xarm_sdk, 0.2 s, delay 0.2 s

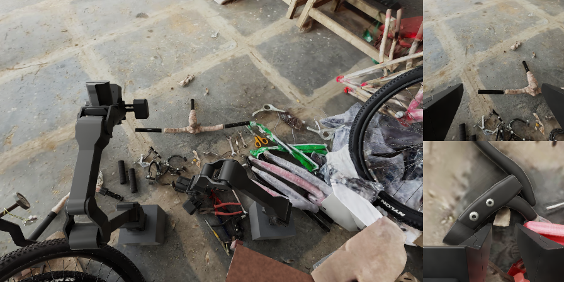R 120 25 21, 0 0 -100, 70 -72 0, 25. L 350 269 486, 77 1 -63, 0 -100 -1, 86. Camera -132 -4 1119, 46 -3 -89, -5 -100 1
right.set_servo_cartesian([120.2, 25.2, 21.0, 180.0, -0.2, 44.3])
right.set_gripper_position(252)
left.set_servo_cartesian([349.8, 268.8, 486.2, -179.3, -50.6, -0.5])
left.set_gripper_position(850)

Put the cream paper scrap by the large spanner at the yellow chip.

right.set_servo_cartesian([118.5, 26.4, 16.2, 179.7, 0.0, 44.0])
right.set_gripper_position(253)
